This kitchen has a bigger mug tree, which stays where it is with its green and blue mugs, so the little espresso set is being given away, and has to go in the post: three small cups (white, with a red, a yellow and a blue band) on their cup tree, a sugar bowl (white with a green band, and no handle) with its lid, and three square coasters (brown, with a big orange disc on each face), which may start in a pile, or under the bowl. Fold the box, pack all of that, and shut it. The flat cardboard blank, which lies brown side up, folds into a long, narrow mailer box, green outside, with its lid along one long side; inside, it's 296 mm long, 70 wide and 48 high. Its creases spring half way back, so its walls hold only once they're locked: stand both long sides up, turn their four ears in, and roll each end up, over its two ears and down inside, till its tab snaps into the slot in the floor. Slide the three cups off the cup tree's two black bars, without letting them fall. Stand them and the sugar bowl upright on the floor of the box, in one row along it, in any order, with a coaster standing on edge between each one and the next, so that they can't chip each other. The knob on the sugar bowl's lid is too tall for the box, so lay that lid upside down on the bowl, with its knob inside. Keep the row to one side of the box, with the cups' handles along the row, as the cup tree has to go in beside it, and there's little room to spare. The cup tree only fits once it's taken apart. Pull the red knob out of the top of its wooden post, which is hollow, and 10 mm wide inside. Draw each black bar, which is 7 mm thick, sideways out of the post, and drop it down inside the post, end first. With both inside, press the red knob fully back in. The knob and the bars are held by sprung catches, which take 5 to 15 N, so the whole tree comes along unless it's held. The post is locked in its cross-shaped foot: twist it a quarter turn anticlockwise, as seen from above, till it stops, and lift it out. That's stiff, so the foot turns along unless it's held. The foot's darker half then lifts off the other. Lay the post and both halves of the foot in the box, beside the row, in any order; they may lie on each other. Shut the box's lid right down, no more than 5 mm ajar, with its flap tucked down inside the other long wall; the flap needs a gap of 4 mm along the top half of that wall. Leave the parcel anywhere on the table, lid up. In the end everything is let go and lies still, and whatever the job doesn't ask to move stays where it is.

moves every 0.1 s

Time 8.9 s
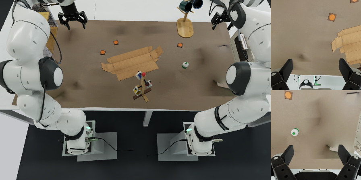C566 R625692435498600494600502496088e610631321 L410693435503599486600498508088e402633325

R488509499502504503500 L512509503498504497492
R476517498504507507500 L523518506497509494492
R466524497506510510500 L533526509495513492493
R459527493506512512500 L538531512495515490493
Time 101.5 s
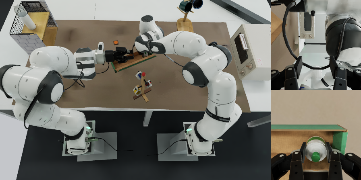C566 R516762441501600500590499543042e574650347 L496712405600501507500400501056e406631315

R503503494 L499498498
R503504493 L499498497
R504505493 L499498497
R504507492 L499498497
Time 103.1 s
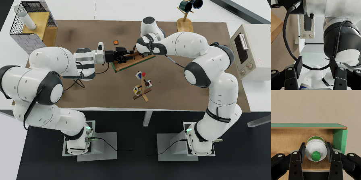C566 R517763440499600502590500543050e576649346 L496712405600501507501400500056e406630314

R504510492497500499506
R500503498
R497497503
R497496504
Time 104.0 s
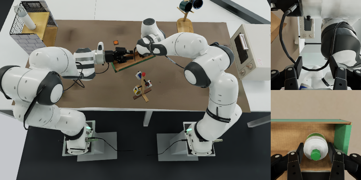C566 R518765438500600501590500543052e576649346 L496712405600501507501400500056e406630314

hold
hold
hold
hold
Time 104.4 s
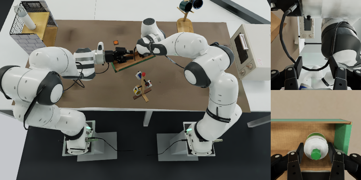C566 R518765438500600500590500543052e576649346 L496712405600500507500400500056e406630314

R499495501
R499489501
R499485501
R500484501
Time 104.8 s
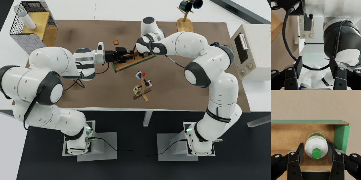C566 R517763439500600500590500543052e576649346 L496712405600500507500400500056e406630314

R501485499
R502488498
R503488497
R503486496
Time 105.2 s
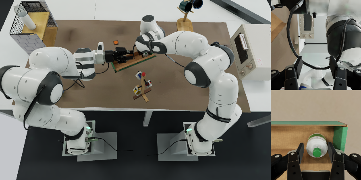C566 R517760439500600500590500543052e576649346 L496712405600500507500400500056e406630314

R504485496
R504483496
R504486496
R504489496
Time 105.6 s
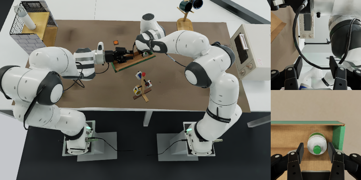C566 R517758440500600500590500543052e576648345 L496712405600500507500400500056e406630314

R504492496
R504494496
R504495496
R504497496
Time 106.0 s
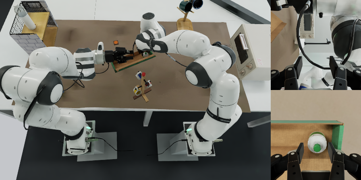C566 R517756439499600500590500543052e577647345 L496712405600500507500400501056e406630314

R504499496500500499460
R504501497500500499460
R503501498500500499460
R503501499500500499464
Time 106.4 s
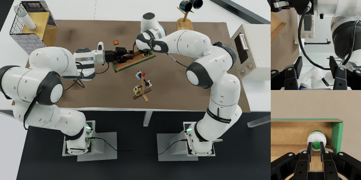C566 R517756438500600500590500543019e577647344 L496712405600500507500400501056e406630314

R502501500500500500481
R501500500500500500486
R501500501500500500486
R500500501500500500486
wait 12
R500496501
R500491501
R500477501
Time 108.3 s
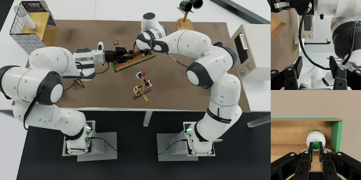C566 R518755438500600499591500542015e578646344 L495712405600500507500400501056e406630314

R500465500
R498460497500501505490
R496460494500502510490
R494467489498504517490
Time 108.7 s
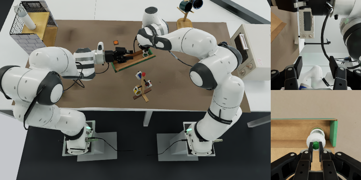C566 R517745438495600500591505542015e580643341 L495712405600500507500400501056e406630314

R494474483496505522490
R495478481496506525490
R495480480497506526490
R494480479497506526490
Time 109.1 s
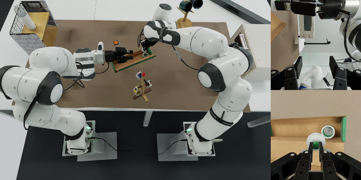C566 R514737435470595496588529536015e587639336 L495712405600500507500400501056e406630314

R493480478497506526490
R493480478497507525490
R493480478496507525490
R494481478496507525490
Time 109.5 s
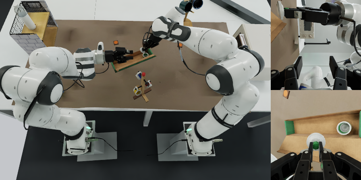C566 R511731429445583494579554530015e592635331 L495712405600500507500400501056e406630314

R494481478496507524490
R495482478495507524490
R494483477494506524490
R494483475493505524490
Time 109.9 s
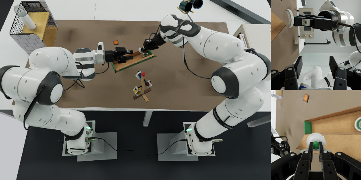C566 R509726425428569494566572523015e595633327 L495712405600500507500400501056e406630314

R494482474493505525490
R495482475493504525490
R495482475492504525490
R496482476492504524490
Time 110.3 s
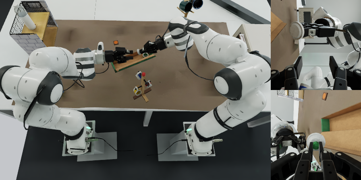C566 R505721417411544492543589515015e598632325 L495712405600500507500400501056e406630314

R496482477492504524490
R499486484494503517490
R500487485494503516490
R499486487494503516490
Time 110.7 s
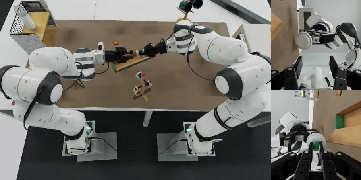C566 R504718412404528491527596509015e598632324 L495712405600500507500400501056e406630314

R499487487495503516490
R501492491496503511490
R502493493496502509490
R501493495496502509490
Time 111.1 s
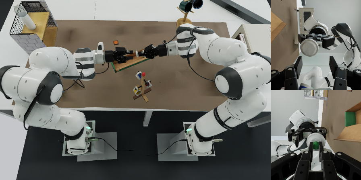C566 R503714408401514490513599505015e599632325 L495712405600500507500400501056e406630314

R500492495496502510490
R500493495496502510490
R500495495496502510490
R500497497496502508490
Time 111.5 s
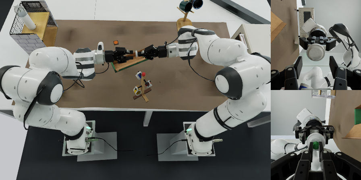C566 R502711406401504490504600502015e599632325 L495712405600500507500400501056e406630314

R501500500497502506490
R501502503497502504490
R502503504498502502490
R501504505498502502490
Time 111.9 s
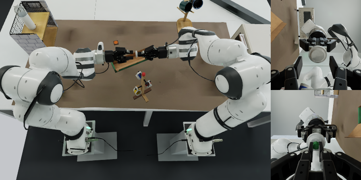C566 R502710405400501490501600501015e599632325 L495712405600500507500400501056e406630314

R501504505498502502490
R501504504
R501504502
R500503501
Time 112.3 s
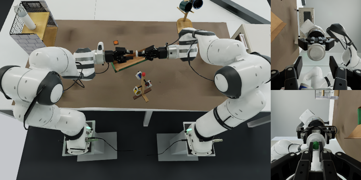C566 R502711406400500492500600499015e599632326 L495712405600500507500400501056e406630314

hold
hold
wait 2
L507501504
L514502507
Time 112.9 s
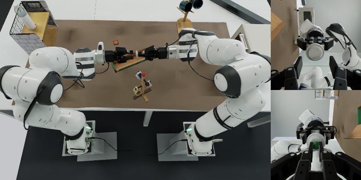C566 R502712406400499492499600499015e598632326 L496712404600500507500400500056e406630314

L519502509
L522504510
L517504510
L512504510
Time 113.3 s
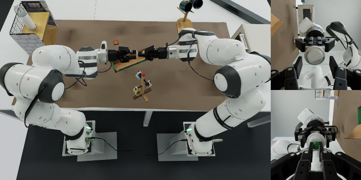C566 R502712406400499492499600499015e598632326 L500712405600500504500400500056e407631317

L507503509499497500500
L505502508499496500500
L504502507500496500460
L504502506500496500460
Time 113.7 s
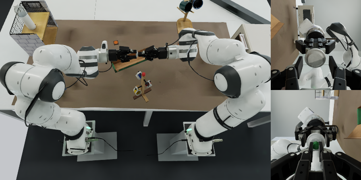C566 R502712406400499492499600499015e599632326 L501712406600500505500400501047e407631318

L504502504500497501460
L504501502500498500460
R498499499 L503501502500499500460
R497499498 L502501501500499500460
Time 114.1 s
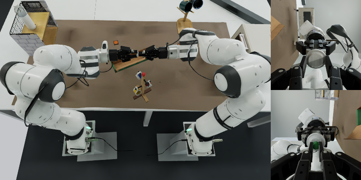C566 R503711407400499493499600499015e599632326 L502712407600500507500400501040e408631318

R497499497
R497499497
R496499497
R496499497
R496499497
R496499497
R496499497
R496499497
R496499497500499499518
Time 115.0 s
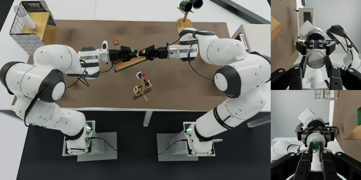C566 R503711407400499493499600499015e599632326 L502712407600500507500400501040e408631318

R496499497500499499518
R496499497500499499518
R497499497500499499510
R498501497
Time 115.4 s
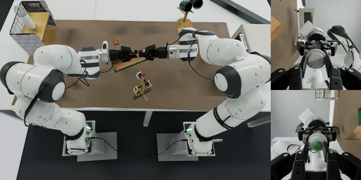C566 R503711407400499493499600500033e599632326 L502713407600501508501400502040e408631318

R498501497
R498501497
R498501497
R498501498
R498500498
R499500498
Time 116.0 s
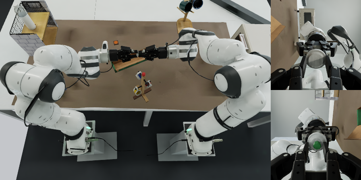C566 R502711406400500493500600500033e599632326 L502713407600501508501400502040e408631318

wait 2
R513499500
R527499501
R539503508499500495500 L492501500500501502490
R550508517498501491500 L483502503500501504490
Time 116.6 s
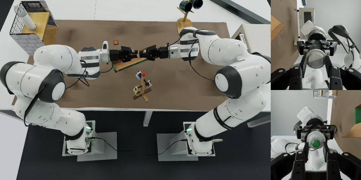C566 R506712406401503490503600501033e600632325 L502713407600501508501400502040e408631318

R546507518498502491500 L481502504500500504490
R546510523497503488505 L481506510498501510490
R544515526497503484505 L482510516495501516490
R540516527497502484505 L484510518494501517490
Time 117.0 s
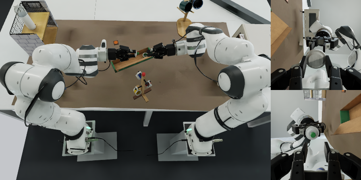C566 R517715411402516491516599500037e602631324 L499715410599509507509400503040e407631318

R542516530497503483500 L484509522493500519490
R544518531497503481500 L483510523492499521490
R542518529497503483500 L484510522493499520490
R544518530497503482506 L484510523493498520490
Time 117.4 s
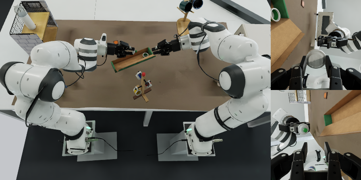C566 R527719417406534492534594499038e603631324 L495718417596527507526404508040e407631318

R546519530497503482506 L485512524492498521490
R543519528497503483506 L487513522493498519490
R544521530496504483500 L490514524493497520490
R546524531496504482500 L492516526493497521490
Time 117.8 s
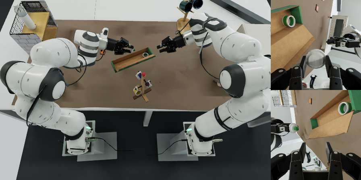C566 R537722424414550493551586497044e604631324 L493722422589545506544411513040e408631319

R543524530496504483500 L494515525493497519490
R544526532496504482507 L498513527493496520490
R546528533496504481507 L501514529493495521490
R543528531496503483507 L502513527494495519490
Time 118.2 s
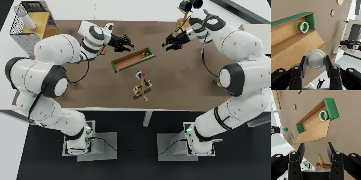C566 R547726430425566495566575495050e604632325 L493726428579562504560422520040e409633323

R545529532496504483500 L507512527495495519490
R547530533496504482500 L509513526495495520490
R545529530496504483500 L508512525496495519490
R546529531496505482505 L512511524496494519490
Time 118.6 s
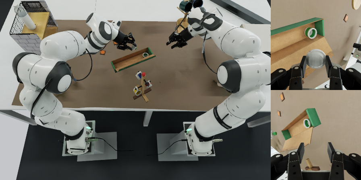C566 R556731437437578497578563493050e603633329 L496730432565576502573436524040e412635329

R548530532496505481505 L513512522496493519490
R545529529496505482505 L512511520497493518490
R546529530496505482500 L515512518498493518490
R548531531496505481500 L516513516498493519490
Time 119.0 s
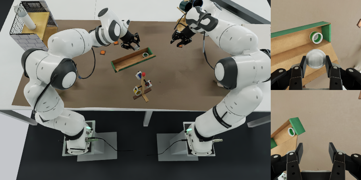C566 R567735444452588499587548491055e602635333 L501734435549587501583453529040e416638335

R546530528496505482500 L514511515498493517490
R547530529496505482500 L515512514498493518490
R548531530497505480500 L514513513497493520490
R545530528497505482500 L511511513498493519490
